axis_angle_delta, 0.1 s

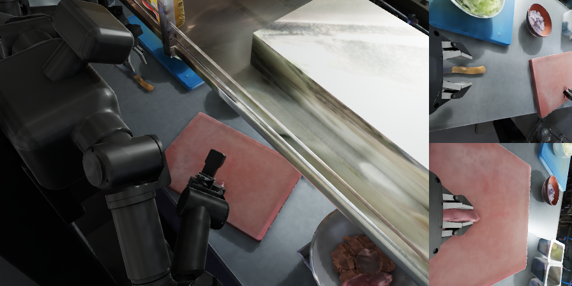R 271 -182 42, 55 21 -80, 36 -93 0, 28. L 346 394 104, 5 -46 -89, -100 -9 -1, 52. Camera -113 -656 1171, 36 45 -82, 78 -62 0

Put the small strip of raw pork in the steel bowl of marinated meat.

right position: -0.3 -0.4 0.7; rotation: -0.61 0.79 0.11 0.9; gripper: 2.2
left position: 0.0 0.0 0.0; rotation: 0.19 0.61 0.77 0.1; gripper: 5.2
